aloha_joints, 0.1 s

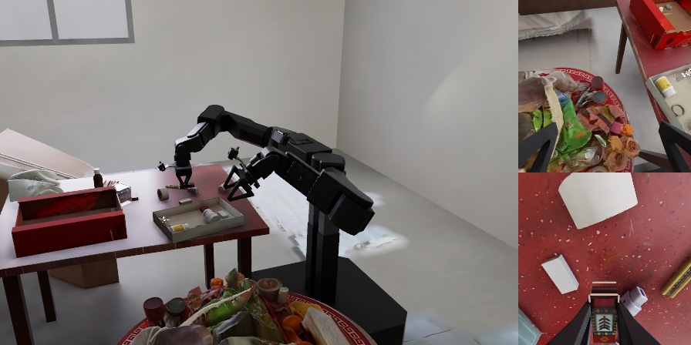R joints -106 50 108 -106 -112 -60 74, 541 -278 75, 0 -1 -100, -13 -99 1, 23. L joints 94 -72 -66 132 85 50 -69, 511 291 256, 78 -14 -61, -17 -98 0, 99. Torso joints 204. Base. Camera 899 1558 803, -34 -88 -34, -93 36 0
[1.640, -1.250, -1.144, 2.311, 1.491, 0.876, -1.211, 0.99, -1.845, 0.877, 1.884, -1.859, -1.954, -1.055, 1.286, 0.23, 0.204, 0.000, 0.000, 0.000]

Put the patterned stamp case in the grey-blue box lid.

[1.640, -1.250, -1.144, 2.311, 1.491, 0.876, -1.211, 0.99, -1.845, 0.807, 1.862, -1.851, -1.965, -1.068, 1.286, 0.00, 0.204, 0.000, 0.000, 0.000]
